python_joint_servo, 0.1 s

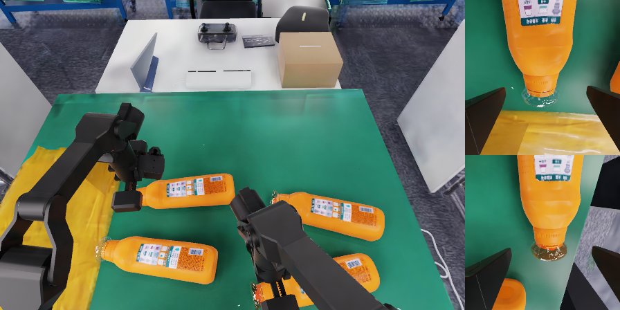R joints 27 106 72 -63 -1 104, 264 -113 103, -12 -4 -99, -97 -22 13, 86. L joints -5 144 131 -76 -2 78, 488 212 97, 3 3 -100, -99 -11 -3, 86. Camera 143 -54 726, 58 3 -81, 2 -100 -2
right.servo_j([0.467, 1.848, 1.250, -1.104, -0.020, 1.809])
right.gripper.move(0.086)
left.servo_j([-0.087, 2.505, 2.281, -1.326, -0.034, 1.364])
left.gripper.move(0.086)

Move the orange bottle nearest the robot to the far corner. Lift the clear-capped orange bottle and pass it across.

right.servo_j([0.470, 1.854, 1.236, -1.086, -0.015, 1.814])
right.gripper.move(0.073)
left.servo_j([-0.087, 2.497, 2.250, -1.295, -0.036, 1.359])
left.gripper.move(0.073)
